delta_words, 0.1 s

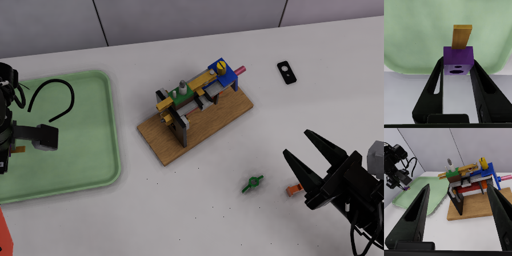R 165 662 221, -68 -7 73, 65 41 64, 61. L -375 820 273, -31 95 7, 3 9 -100, 26. Camera 912, 0 93 36, 100 0 0

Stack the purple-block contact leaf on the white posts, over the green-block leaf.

R left 30 down 6 near 4 tipnear 5 tipleft 6 open 1 L right 22 up 17 near 5 tipaway 3 ccw 2 tipright 6 close 26
